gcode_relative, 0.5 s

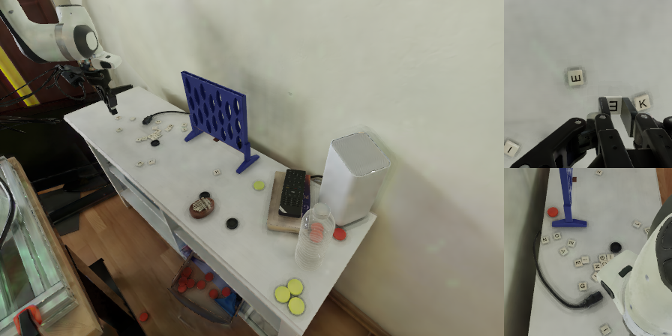R 414 419 67, -1 1 -100, 0 100 1, 17. Camera 186 -575 569, 50 52 -69, 70 -71 -3

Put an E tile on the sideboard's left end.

G91 G1 X-19.3 Y5.1 Z-21.8 A0.0 B0.0 C0.0 S0.2
